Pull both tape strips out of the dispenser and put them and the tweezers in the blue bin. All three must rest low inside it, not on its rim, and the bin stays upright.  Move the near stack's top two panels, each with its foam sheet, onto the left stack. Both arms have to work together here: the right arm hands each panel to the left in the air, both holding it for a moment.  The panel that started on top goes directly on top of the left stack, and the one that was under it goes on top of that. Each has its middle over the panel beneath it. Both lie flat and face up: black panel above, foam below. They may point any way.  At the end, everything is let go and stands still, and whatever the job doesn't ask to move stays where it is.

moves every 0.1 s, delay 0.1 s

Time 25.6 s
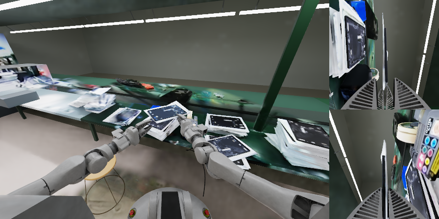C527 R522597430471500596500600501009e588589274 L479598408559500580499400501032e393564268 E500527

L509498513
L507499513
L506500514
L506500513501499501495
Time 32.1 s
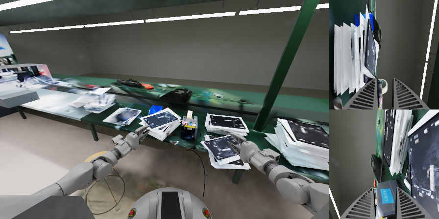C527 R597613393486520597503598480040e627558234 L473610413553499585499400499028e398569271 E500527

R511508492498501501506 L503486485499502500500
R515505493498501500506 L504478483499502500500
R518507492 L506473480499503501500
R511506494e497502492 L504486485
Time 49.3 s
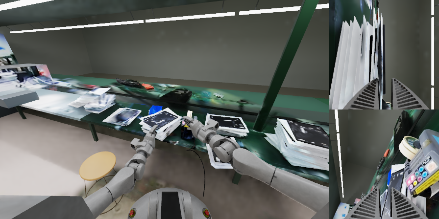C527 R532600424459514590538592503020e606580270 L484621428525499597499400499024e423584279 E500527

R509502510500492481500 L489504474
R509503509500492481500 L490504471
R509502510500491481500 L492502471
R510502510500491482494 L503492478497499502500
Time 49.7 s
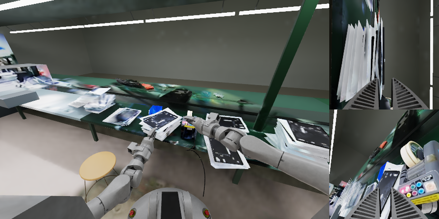C527 R536601428454525585560579509019e612573277 L482621419525499597499400499024e419585272 E500527

R510501510500492482494 L514482486496500502500
R506501506500495489500 L512483493
R504500506500496491500 L514484497498500501492
R504504505499495489500 L519482499496499502492
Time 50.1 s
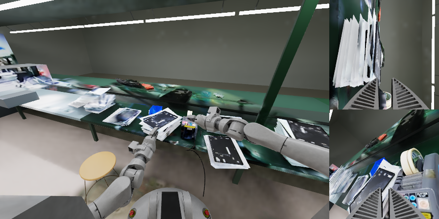C527 R539602431453534581574566515012e614567283 L487615414525503597500400503022e417586268 E500527

R506502506500495488500 L525472500497500501495
R504500504500497493500 L514480501
R505502505499495490500 L516484501497500501500
R507505506499493485500 L525486501494500502500
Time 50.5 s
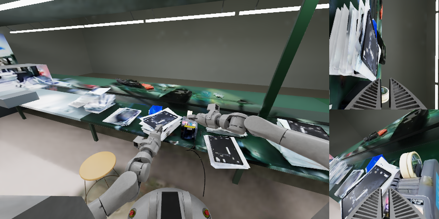C527 R541603433453541578581555519012e614564287 L495608413525508596502400508015e419586270 E500527

R505500507500495489500 L520484502497500501500
R503500507500495489500 L518491503496499501500
R505504507500493485500 L523500501493500502500
R506501509500491482495 L529500502492500502500
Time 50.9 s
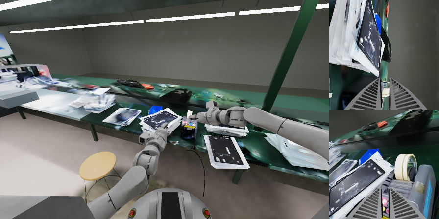C527 R544605435456550574588540526012e613559293 L504606413525517595505401517015e424587275 E500527

R506500510500491482495 L527502503492500502500
R506498510500491482500 L527504503491500502500
R506499510500491482500 L526505503491500503500
R505500509500492484496 L527504503492500503500
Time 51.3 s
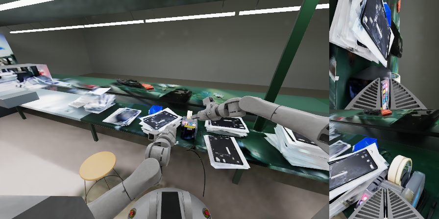C527 R548607438462561569592516537003e610554301 L516608413525530592508405529015e432586282 E500527

R504501508499493486500 L527504503492500502500
R501506505499496491500 L526504503492500502500
R499508503500498496500 L525504503492500502500
R498513500 L522503503493500502500
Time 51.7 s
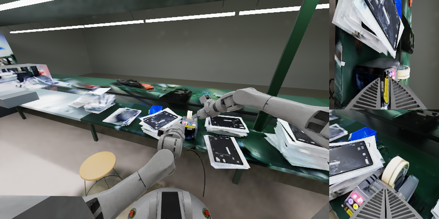C527 R550609441467567567590500544000e606550307 L528612413525544586512410542015e442584291 E500527

R498514499 L518502503494500502500
R498514498 L515502503495500502500
R498513498 L514502502496500502500
R498509498 L512502502496500501500
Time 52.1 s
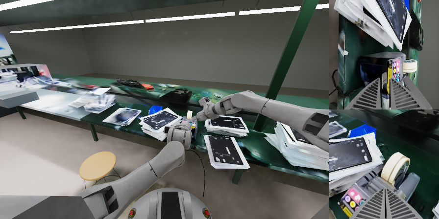C527 R550612442467567567590500544000e606551307 L535613413524551583514414549015e449581296 E500527

R498507498 L509502502497499501500
R498506497 L507503501497499501500
R498506497 L504502501e503492510
R498506497 L503501502e501492510
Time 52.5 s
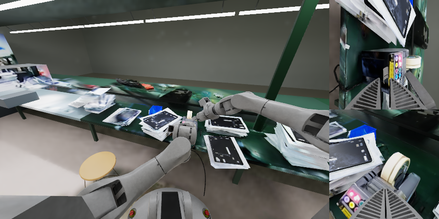C527 R550612442467566567590500544000e605552307 L539614413524554581515416552015e453579299 E500527

R498506497 L501502503498500501500
R498506496 L502503502
R498506496 L504502501498500501500
R498506497 L505503501
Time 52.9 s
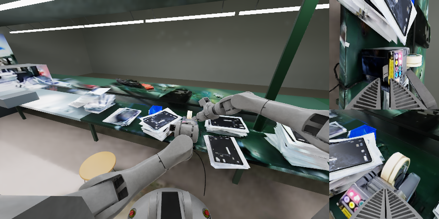C527 R550612442467566567590500544000e605552307 L540614413523556579515417554015e454576302 E500527

R498506496 L503502501
R498506496 L501503500
R498506496 L500502500
R498506496 L499502501e499496504
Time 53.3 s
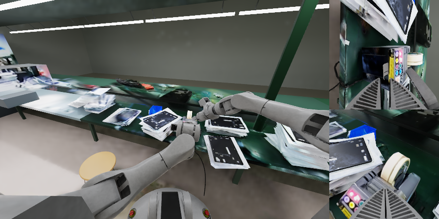C527 R550612442467566567590500544000e605552307 L542614413523556579516417554015e455576302 E500527

R498506497 L498502501e499496504
R498506497 L496501502
R498506496 L498501501
R498506496
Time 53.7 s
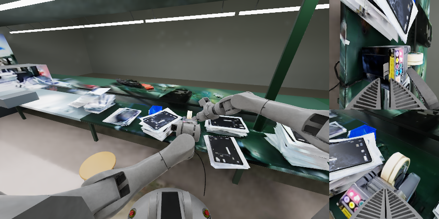C527 R550612442467566567590500544000e605552307 L541614413523557579516418554015e455575303 E500527

R499506496
R499506496
R498506496
R498506496
R498506496
R498506496 L501502502499499500500
R499506496 L501504504
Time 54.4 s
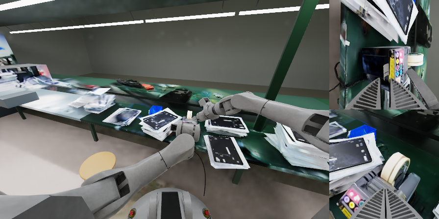C527 R550612442467566567590500544000e605552307 L541615414523557579516418555015e455575303 E500527

R499506496 L502502502
R498506496 L501501503
R498506496 L502502505
R498506496 L502502505500499500500e503493507
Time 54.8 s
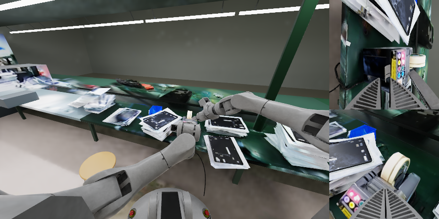C527 R550612442467566567590500544000e605552307 L541616415522557579515418555015e456574304 E500527

R499506496 L503502505e503492508
R499506496 L500500507
R498506496 L500502506
R498506496 L502503504500499500500
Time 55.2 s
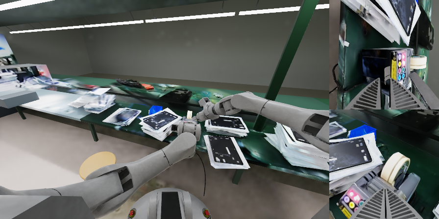C527 R550612442467566567590500544000e605552307 L541618417521557579515418555015e457572306 E500527

R498506496 L503502505
R499506496 L503501505
R499506496 L502502505
R498506496 L503503505e503493506
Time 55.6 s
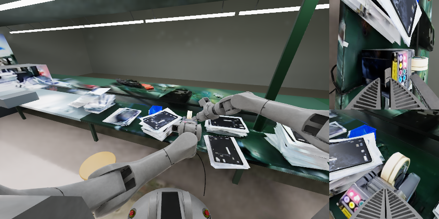C527 R550612442467566567590500544000e605552307 L542619419520557579514418556015e458571306 E500527

R498506496 L503502504e502493507
R498506496 L500500506
R498506496 L500502506
R499506496 L502502503
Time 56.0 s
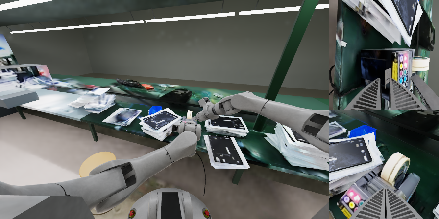C527 R550612442467566567590500544000e605552307 L542620421520557579514418556015e459570308 E500527

R499506496 L503500502
R498506496 L503500503
R498506496 L503501503
R498506496 L503501503
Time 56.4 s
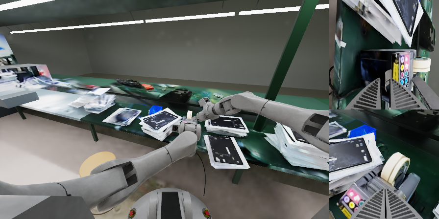C527 R550612442467566567590500544000e605552307 L542621422520557579514418556015e460569308 E500527

R499506496 L503500501500500499484
R499506496 L503499500500500499484e501496504
R498506496 L502500500e501496504
R498506496 L502499500
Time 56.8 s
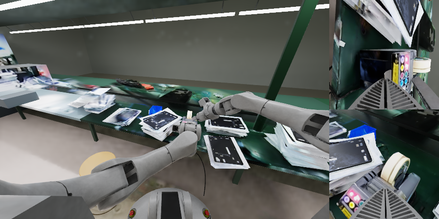C527 R550612442467566567590500544000e605552307 L542621422520557580513418556001e460569308 E500527

R498506496 L502499499
R499506496 L502499499
R499506496 L502499499
R498506496 L500500500
R498506496
R498506496
R499506496
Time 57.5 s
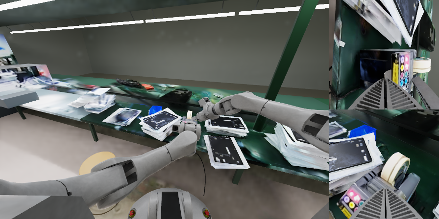C527 R550612442467566567590500544000e605552307 L542621422520557579514418556001e459568309 E500527

R499506496
R498506496 L500500497
R498506496 L499500495
R498506496 L497500488
R499506496 L496500483
R499506496 L492501480
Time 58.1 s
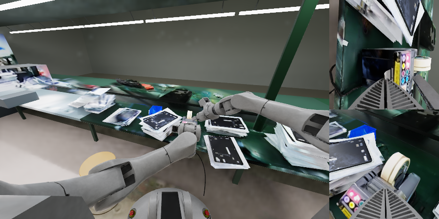C527 R550612442467566567590500544000e605552307 L542621419521557579514418556001e458570308 E500527

R498506496 L490500480
R498506496 L482500488500501500500
R499506496 L476499498500502500500e469498503
R499506496 L471499505500503501500e465494505
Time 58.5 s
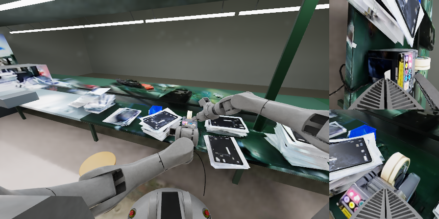C527 R550612442467566567590500544000e605552307 L538620413522557579514418556001e451572306 E500527

R498506496 L468494511501503501500
R499494496 L469493512501503501500
R500481496 L470495510501504501500
R511482497499503500514 L470496509500504500500
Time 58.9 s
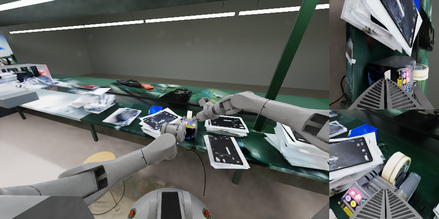C527 R549611441467567567590500544000e606551307 L527618416526557578517418554001e437570306 E500527

R521491498499505500509 L469498508500504500500
R527502495498506500515 L470498507500504501500e467487498
R529506495498507500507 L470499507500504501500e468485498
R529508495498507499513 L469494511501503501500
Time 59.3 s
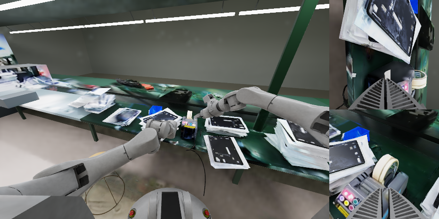C527 R558607441472568568593500538014e609549306 L516617419531557576520418554001e425567304 E500527

R528509494498507499510 L469494511501503501500
R523512494498507500510 L471495509501504500500
R519517495497507500506 L470496509501504500500
R510523497497507500500 L469498508500504501500
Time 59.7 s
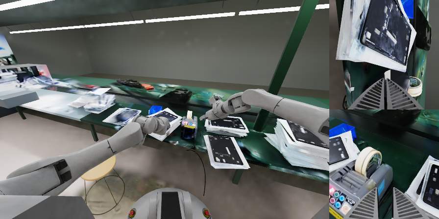C527 R569611439481570569596500527028e610551303 L504614424535556575523417551001e413561302 E500527

R504526498498508500500 L469499508500504501500
R498524498499506501500 L468498509500503501500
R498521498499505501500 L468497509500503501500
R499518498498505501500 L470497510500503501500
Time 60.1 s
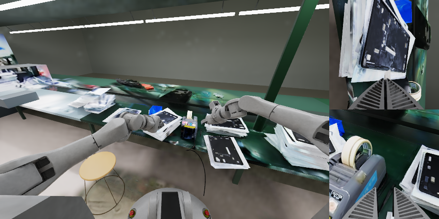C527 R572619439487571570598500518029e609555302 L494613426539556573526417550001e406557299 E500527

R498517498498504500500 L470497510500503501500
R498516499499504500500 L475497509500503500500
R498516499499504501500 L478496508
R498517499499504501500 L481497506501501500500
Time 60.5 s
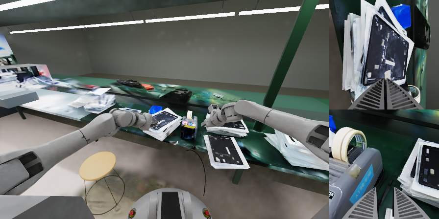C527 R572625439492572569599499512029e606558302 L485611428542556571528417549001e401552297 E500527

R499516499499504501500 L483497506501502500500
R497511499 L488500504
R497505499 L489498505
R497501499 L490498504500501500500
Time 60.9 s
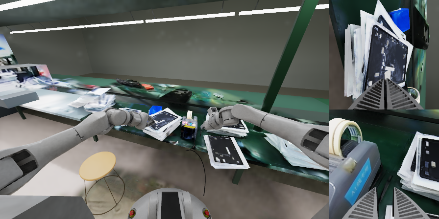C527 R572629439494572569600500508029e604560302 L479611430544556570529417548001e398549296 E500527

R498501499 L489498505
R498501500 L492498504
R498501500 L494498503
R498500500 L493498503
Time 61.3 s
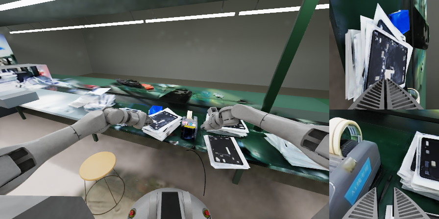C527 R573630439494572569600500508029e604560302 L477610431545556570530417547001e398548296 E500527

R498500500 L492498504500501500500
L492498504
L492498504
L495499502
